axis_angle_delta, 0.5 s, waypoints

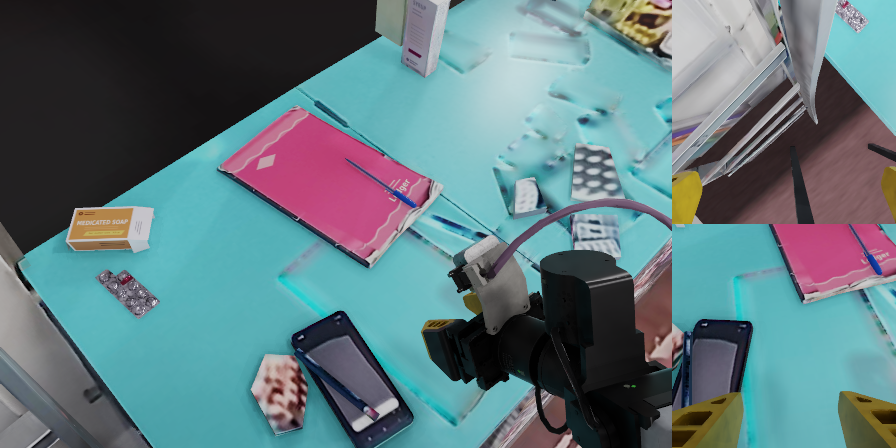R 381 -180 122, 68 45 -58, 53 -85 -3, 50. L 273 351 307, 43 -1 -90, -1 -100 1, 94. Camera 68 -33 698, 61 -4 -79, -7 -100 0

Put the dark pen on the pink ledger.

right position: -6.6 7.2 0.7; rotation: 0.08 -0.34 0.94 13.7; gripper: 4.5
left position: 0.0 0.0 0.0
